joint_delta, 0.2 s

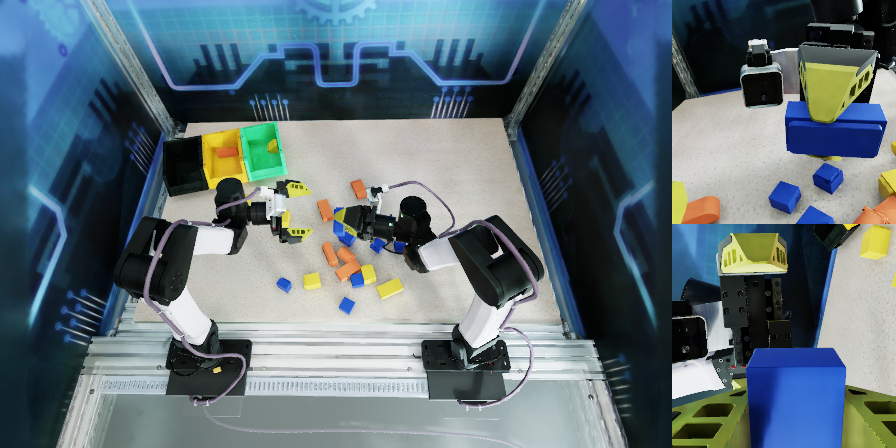R joints 28 100 31 62 -48 73, 291 -11 167, 24 97 -6, 19 -11 -98, 31. L joints -14 98 36 54 71 20, 306 67 183, 8 -99 -6, -98 -7 -21, 91. Camera -159 -27 943, 49 3 -87, 1 -100 -3

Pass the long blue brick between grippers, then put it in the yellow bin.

R480484494586457550483 L431494473614481435502
